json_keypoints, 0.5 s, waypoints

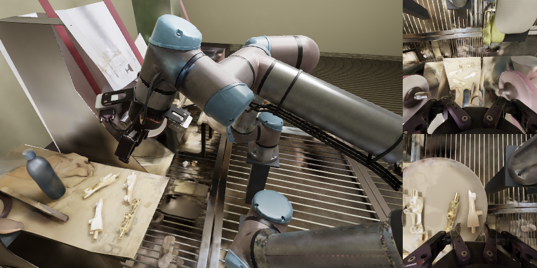R 214 -439 79, 0 0 -100, -2 100 0, 62. L 376 290 416, 47 1 -88, 2 100 2, 88. Camera 112 627 768, 20 -76 -62, -97 -24 -1
{"right": {"points": [213.3, -438.2, 198.7, 214.5, -479.6, 78.8, 212.5, -397.4, 78.6]}, "left": {"points": [320.5, 288.4, 522.1, 377.6, 343.4, 417.2, 375.3, 235.9, 414.7]}}

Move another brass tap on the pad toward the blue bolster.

{"right": {"points": [209.7, -431.0, 143.5, 210.7, -472.2, 23.5, 208.9, -389.7, 23.5]}}
